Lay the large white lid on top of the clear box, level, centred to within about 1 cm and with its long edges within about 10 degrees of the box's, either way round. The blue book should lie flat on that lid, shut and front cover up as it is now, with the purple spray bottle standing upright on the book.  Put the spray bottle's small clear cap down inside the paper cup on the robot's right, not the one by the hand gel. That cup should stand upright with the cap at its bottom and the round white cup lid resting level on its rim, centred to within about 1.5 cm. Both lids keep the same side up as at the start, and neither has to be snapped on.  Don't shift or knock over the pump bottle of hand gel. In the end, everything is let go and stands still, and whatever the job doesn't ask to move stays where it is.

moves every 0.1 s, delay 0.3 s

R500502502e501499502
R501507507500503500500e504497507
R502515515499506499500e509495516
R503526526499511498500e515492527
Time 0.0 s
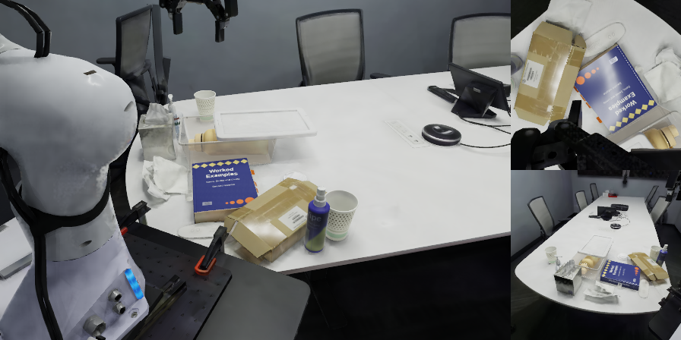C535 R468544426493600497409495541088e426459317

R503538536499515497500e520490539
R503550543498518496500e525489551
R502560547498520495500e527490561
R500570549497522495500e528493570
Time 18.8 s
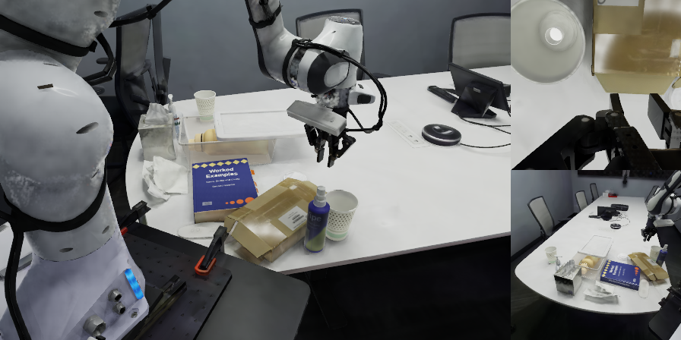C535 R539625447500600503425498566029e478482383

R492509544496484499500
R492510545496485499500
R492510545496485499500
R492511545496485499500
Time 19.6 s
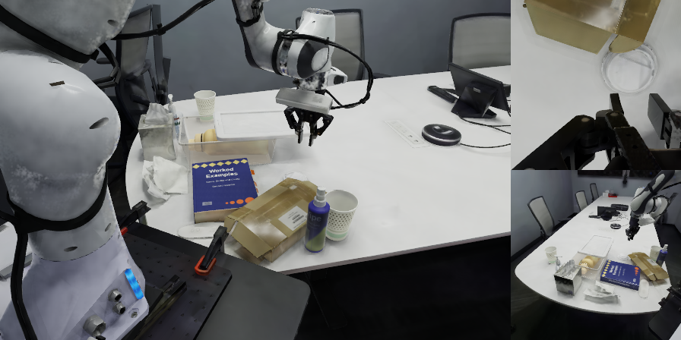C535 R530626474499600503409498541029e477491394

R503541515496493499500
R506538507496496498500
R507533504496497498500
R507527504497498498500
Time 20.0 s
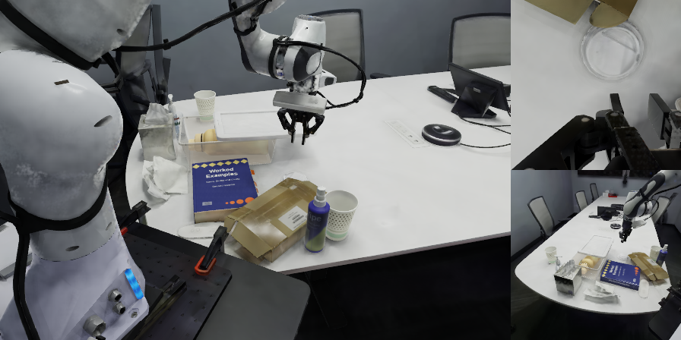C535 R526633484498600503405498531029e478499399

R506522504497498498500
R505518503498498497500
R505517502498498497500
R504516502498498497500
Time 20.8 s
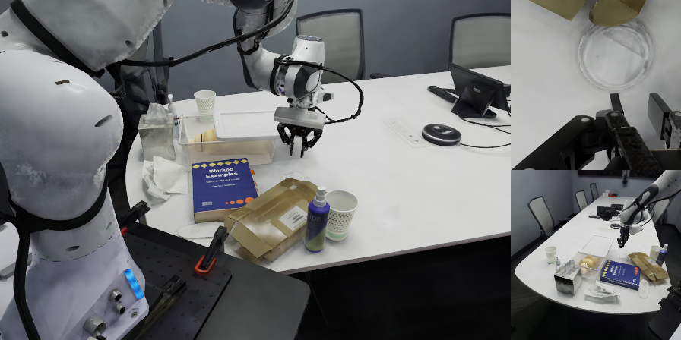C535 R526645485497600501404497529029e480508403

R505509502499499497500
R505507501499499497500
R505507501499499497500
R505507501498499497500
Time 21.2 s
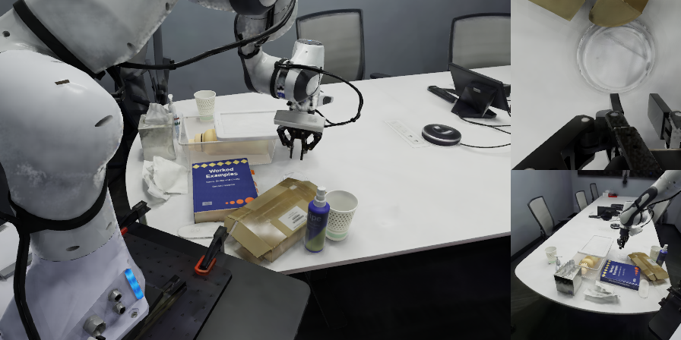C535 R526647486497600501404497529029e481510403

R504506501499499497500
R503505501
R502503500
R502501499
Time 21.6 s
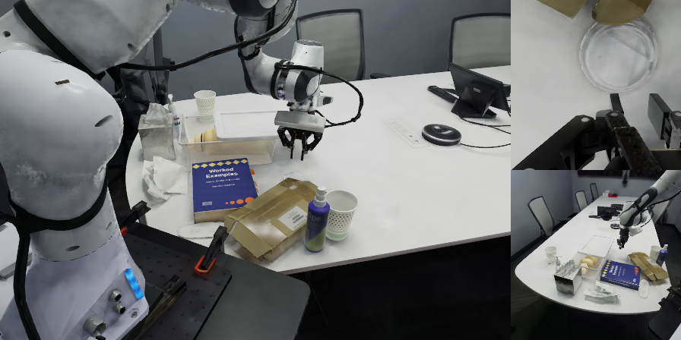C535 R527648486498600501404498527029e481511404

hold
hold
hold
hold
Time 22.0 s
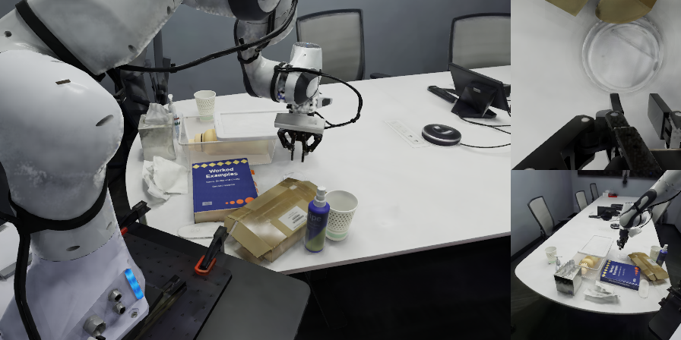C535 R528649486500600500404500527029e481512404

hold
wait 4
R501503499499508500540
R503508498500517500540
R505514498500523500540
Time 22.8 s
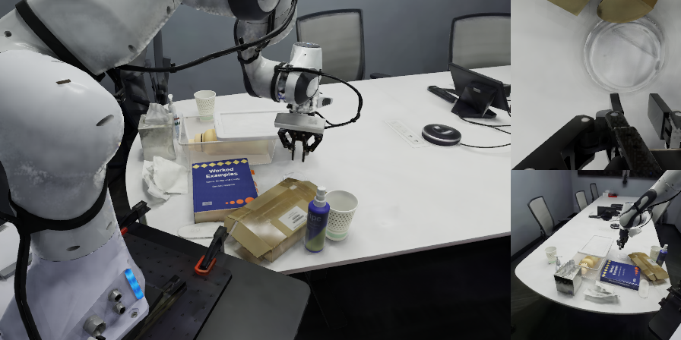C535 R528649486500600500404500528029e481512404

R505520499500527501540
R502531501501521502536
R501536504501514502527
R500538506502508502517
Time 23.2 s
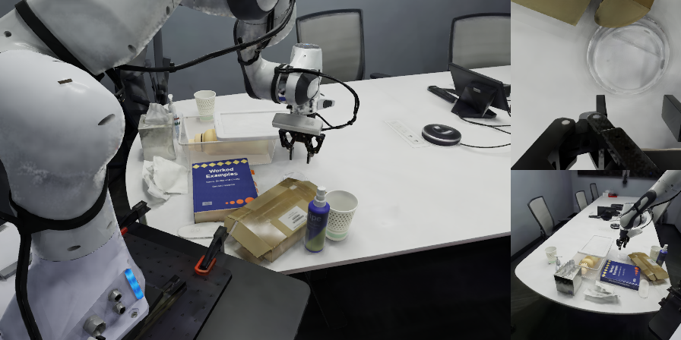C535 R529650485501600499409502542056e480513405

R501535507502505501508
R501530507502504501500
R501522507501503501500
R501514507
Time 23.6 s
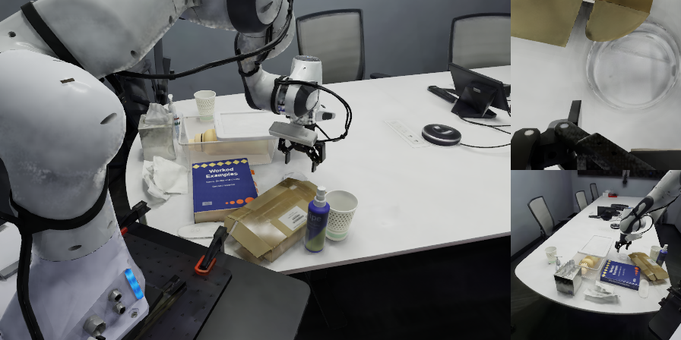C535 R530658484501600498416502554088e480519407

R500509507
R500509506
R499511505
R499511504
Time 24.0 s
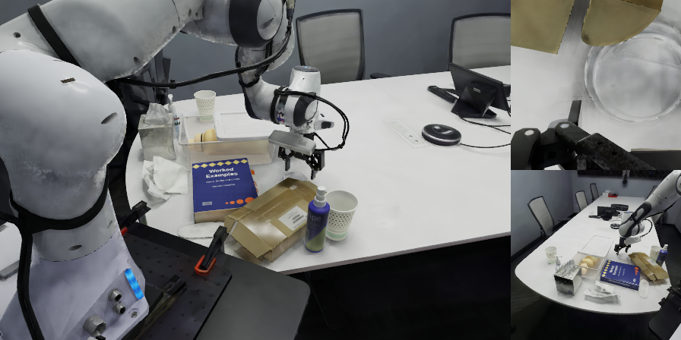C535 R530664484502600499417502555088e481524408

R498512502
R498511501
R497509501
R497508500
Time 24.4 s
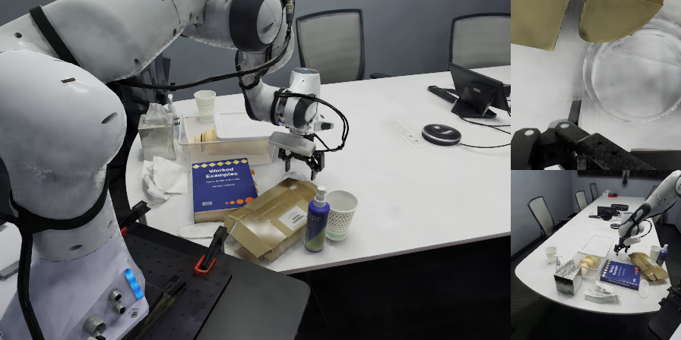C535 R530666485502600499417502555088e480526408

R497506500
R496505500
R496504500
R496504500
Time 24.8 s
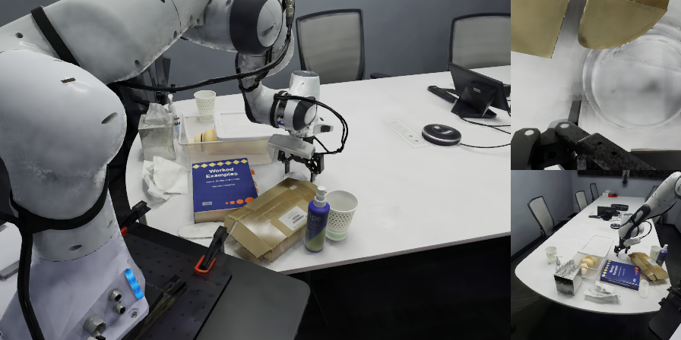C535 R530667484502600498417502555088e481527408

R496504500
R496504500
R497504499
R497503499
R498502499
hold
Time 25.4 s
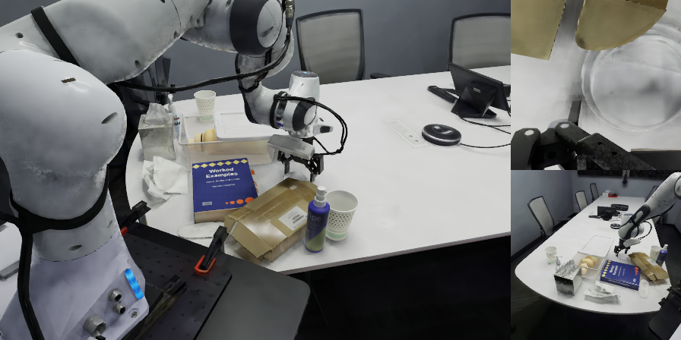C535 R529668484501600499417502556088e480527408

hold
hold
hold
R500499500500499501460
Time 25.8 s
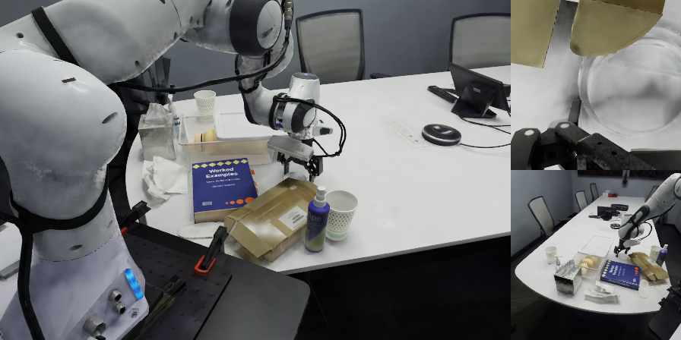C535 R529669484500600499418501557088e480528408

R500499500500499501460
R500499500500499500460
R500500499500500500460
R500500499500500500460
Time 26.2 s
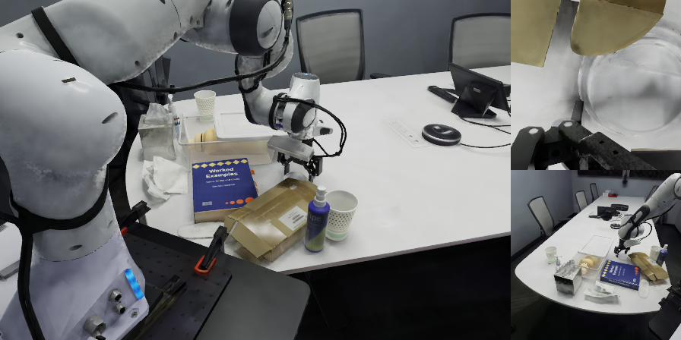C535 R529669484500600499418500557084e480528408

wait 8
R503498503
R505497505
R508495508
R510493511
R511488513
R509485512
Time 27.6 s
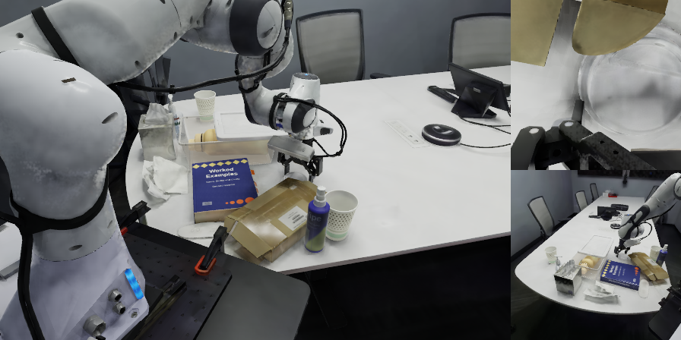C535 R529669484500600500417500556084e480527408

R507475509
R504465506
R502446503
R500431500498499502490
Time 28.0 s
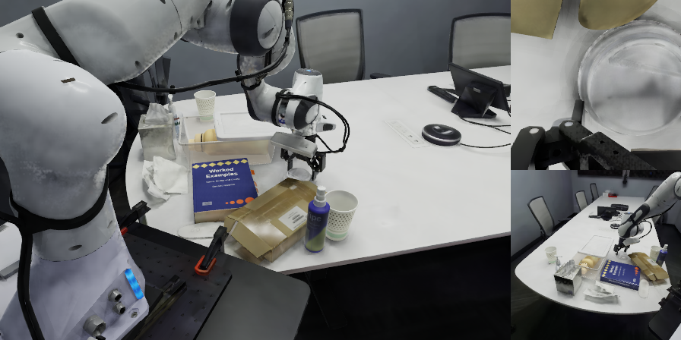C535 R532666487501600501418500557084e481527408

R500425484497499503490
R499425469497499503490
R500442454497500503490
R500459445497500503490
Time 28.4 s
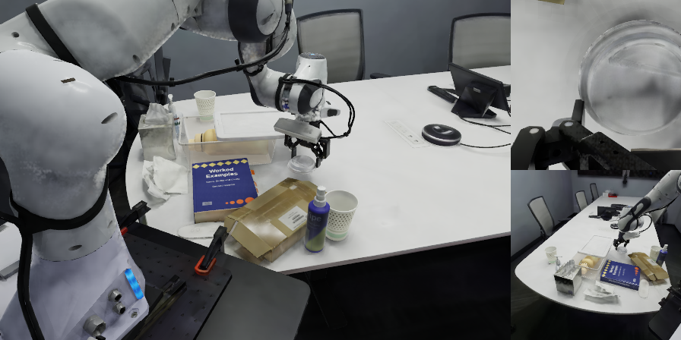C535 R535654490503600502418501557084e480520407

R500474443497499503490
R500482445498499503490
R502485449
R503485451
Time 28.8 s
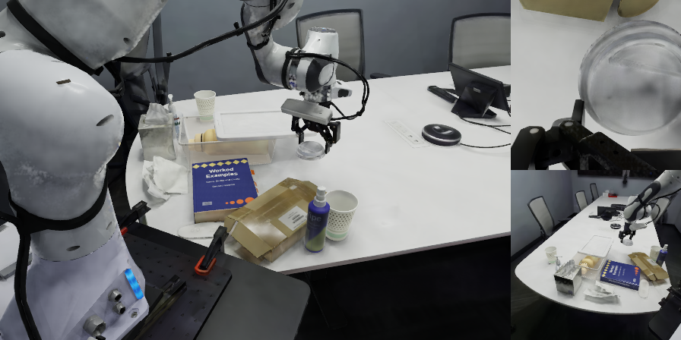C535 R539638480502600501418501557084e481505401

R504484453
R505483454
R505482455
R506482455
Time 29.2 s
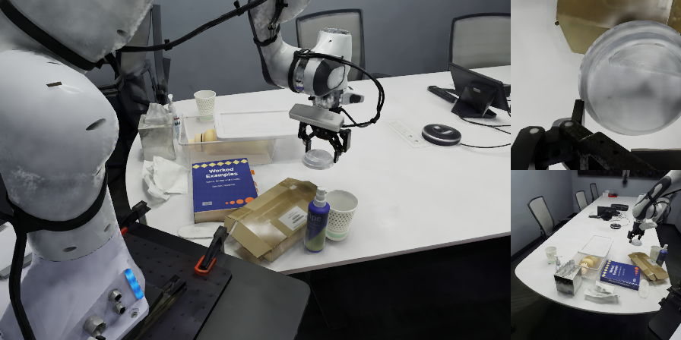C535 R542636464500600499418501557084e483497394

R506482455
R507483456
R507486456
R507489459
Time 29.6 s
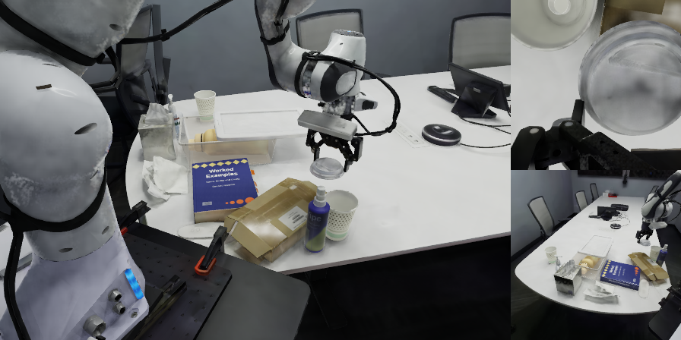C535 R546634450500600498418501557084e484491387

R506492463
R504493473
R502500484
R500505493
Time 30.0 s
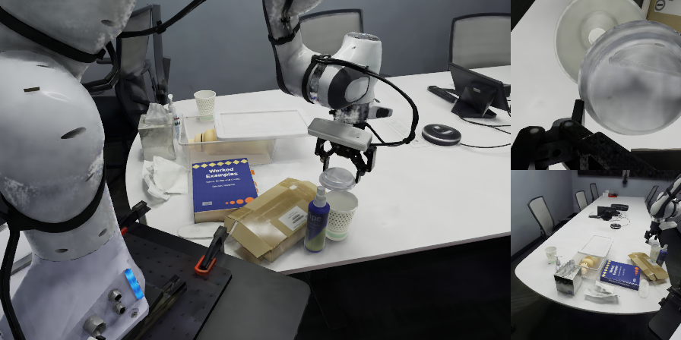C535 R550632435500600498418501557084e485486381

R499509499
R500510502
R502511503
R504511504
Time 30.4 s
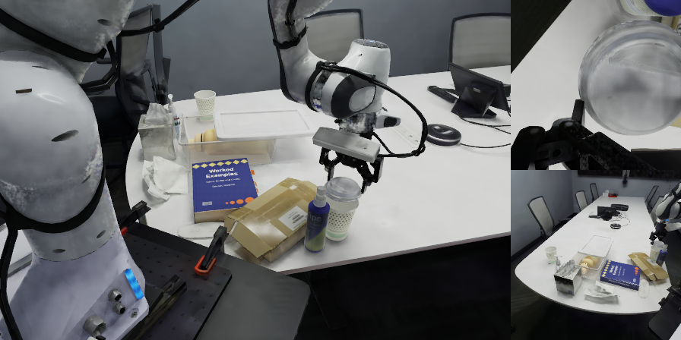C535 R551633427500600498418501557084e486485378

R504509504
R504507506
R504506507
R505507507
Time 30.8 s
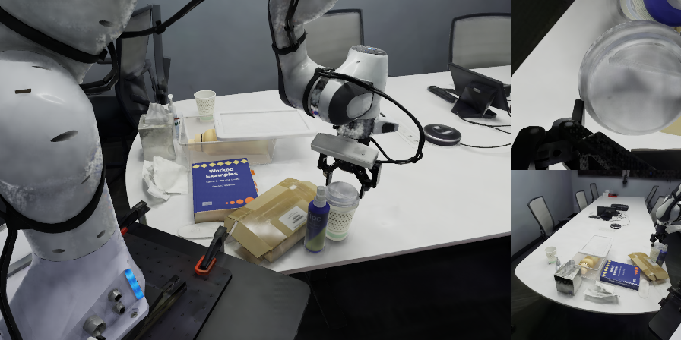C535 R550636426500600498418501557084e487486378

R505507507
R505507507
R505506507
R506504508
